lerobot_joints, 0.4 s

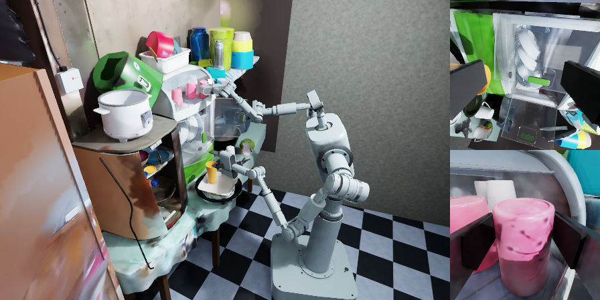R joints 10 85 62 -71 -44 98 45, 833 -450 647, 55 -83 -11, -83 -55 -3, 65. L joints -128 -100 135 -111 10 48 -106, 707 -8 347, 78 -61 -14, 16 -2 99, 88. Base. Camera 462 1326 1238, 11 -85 -52, -99 -13 0
{"right_j1.pos": 9.8, "right_j2.pos": 85.5, "right_j3.pos": 61.5, "right_j4.pos": -71.2, "right_j5.pos": -44.3, "right_j6.pos": 97.7, "right_j7.pos": 45.3, "right_grip.pos": 74, "left_j1.pos": -128.1, "left_j2.pos": -99.9, "left_j3.pos": 135.3, "left_j4.pos": -111.3, "left_j5.pos": 9.7, "left_j6.pos": 47.9, "left_j7.pos": -106.2, "left_grip.pos": 100, "forward.pos": 0.0, "left.pos": 0.0, "turn_left.pos": 0.0}

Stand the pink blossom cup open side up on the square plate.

{"right_j1.pos": 9.9, "right_j2.pos": 85.8, "right_j3.pos": 60.3, "right_j4.pos": -71.7, "right_j5.pos": -46.1, "right_j6.pos": 97.7, "right_j7.pos": 47.1, "right_grip.pos": 70, "left_j1.pos": -128.1, "left_j2.pos": -99.9, "left_j3.pos": 135.3, "left_j4.pos": -111.3, "left_j5.pos": 9.7, "left_j6.pos": 47.9, "left_j7.pos": -106.2, "left_grip.pos": 100, "forward.pos": 0.0, "left.pos": 0.0, "turn_left.pos": 0.0}
